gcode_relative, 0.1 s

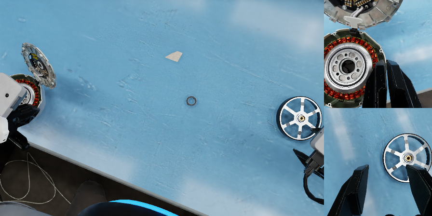R 304 -193 73, 38 59 -71, 92 -33 22, 45. L 170 296 61, 62 -17 -77, -24 -97 2, 3. Camera 83 -2 697, 28 11 -95, 38 -92 0

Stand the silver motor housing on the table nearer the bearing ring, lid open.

T1 G91 G1 X0.0 Y0.0 Z0.0 A0.0 B0.0 C0.0 S45.1
T2 G91 G1 X10.0 Y-9.6 Z0.8 A0.1 B-0.2 C-2.5 S0.0
